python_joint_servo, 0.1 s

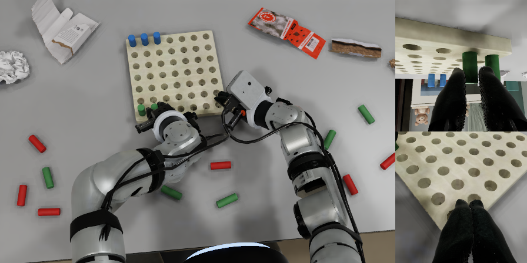R joints -33 -16 13 51 4 7 40, 407 -62 23, 59 64 -49, 74 -67 1, 0. L joints -72 14 -113 27 42 28 -56, 391 69 37, 67 27 -69, -38 93 0, 12. Camera 7 31 963, 34 -4 -94, -11 -99 0
right.servo_j([-0.575, -0.275, 0.225, 0.887, 0.068, 0.124, 0.698])
right.gripper.move(0.000)
left.servo_j([-1.255, 0.239, -1.973, 0.468, 0.742, 0.488, -0.985])
left.gripper.move(0.012)

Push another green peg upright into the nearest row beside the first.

right.servo_j([-0.564, -0.276, 0.232, 0.877, 0.062, 0.160, 0.696])
left.gripper.move(0.000)
